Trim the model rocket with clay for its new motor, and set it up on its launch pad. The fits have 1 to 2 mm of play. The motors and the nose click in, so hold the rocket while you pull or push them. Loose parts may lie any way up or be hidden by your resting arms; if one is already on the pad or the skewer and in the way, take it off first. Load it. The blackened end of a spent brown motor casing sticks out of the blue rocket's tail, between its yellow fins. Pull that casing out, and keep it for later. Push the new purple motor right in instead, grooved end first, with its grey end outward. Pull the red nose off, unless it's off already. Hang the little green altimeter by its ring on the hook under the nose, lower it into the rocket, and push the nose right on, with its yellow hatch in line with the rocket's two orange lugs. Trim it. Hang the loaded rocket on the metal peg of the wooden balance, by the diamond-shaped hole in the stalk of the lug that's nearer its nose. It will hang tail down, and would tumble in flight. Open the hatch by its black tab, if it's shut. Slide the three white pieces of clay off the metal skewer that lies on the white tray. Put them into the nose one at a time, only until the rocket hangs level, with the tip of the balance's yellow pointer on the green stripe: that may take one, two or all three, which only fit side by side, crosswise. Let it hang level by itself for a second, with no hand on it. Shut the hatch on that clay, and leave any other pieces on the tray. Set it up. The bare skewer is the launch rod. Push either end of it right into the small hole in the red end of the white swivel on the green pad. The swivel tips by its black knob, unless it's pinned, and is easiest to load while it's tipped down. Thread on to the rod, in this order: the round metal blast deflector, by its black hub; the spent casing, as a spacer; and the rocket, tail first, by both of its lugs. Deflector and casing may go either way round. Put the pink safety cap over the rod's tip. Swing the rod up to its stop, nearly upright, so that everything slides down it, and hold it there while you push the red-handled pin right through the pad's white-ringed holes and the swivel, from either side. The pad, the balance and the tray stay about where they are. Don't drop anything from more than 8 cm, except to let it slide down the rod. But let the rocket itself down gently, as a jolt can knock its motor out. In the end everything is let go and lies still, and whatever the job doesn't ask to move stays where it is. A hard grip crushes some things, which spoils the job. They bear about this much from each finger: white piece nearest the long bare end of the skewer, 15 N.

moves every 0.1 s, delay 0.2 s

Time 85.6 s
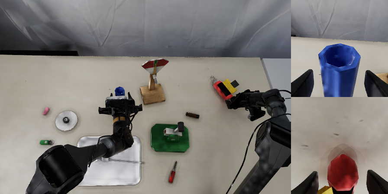C561 R614726370475585546411499454057 L488699358492531595600499509060

R496505508 L495489467500500503500
R497501505 L489489466499502505500
R498499503 L479492473496506508472
R498498502 L472496481494510510472
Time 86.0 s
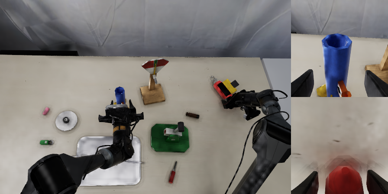C561 R613729373476585546411499454057 L489695346494533594600499506060

R498499502501500500460 L467502490491514512485
R498499501501500500460 L465505495489516514500
R498499501501500500460 L465506496488518515500
R498500500500499500460 L465506496488519515500
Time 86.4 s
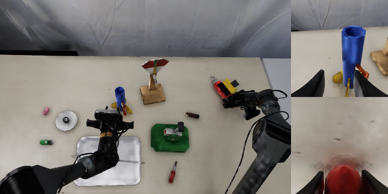C561 R613729373476585547411500454042 L478695341503541591599509493033

R499500499500500500460 L465506495488519515500
R499500499500500500460 L465507495488519515500
L465507494488520515500
L465508494488520515500
